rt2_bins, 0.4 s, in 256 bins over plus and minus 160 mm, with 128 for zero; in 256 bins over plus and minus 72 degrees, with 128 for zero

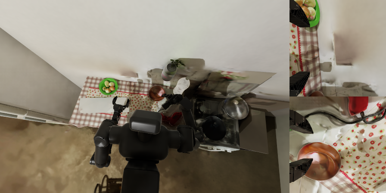R 393 -184 106, 27 29 -92, 65 65 40, 64. L 365 240 154, 95 -12 -28, -14 -99 -3, 105. Camera -3 5 1350, 31 2 -95, 8 -100 1

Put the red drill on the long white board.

0 74 90 143 119 140 136 29 128 128 128 128 128 128 0
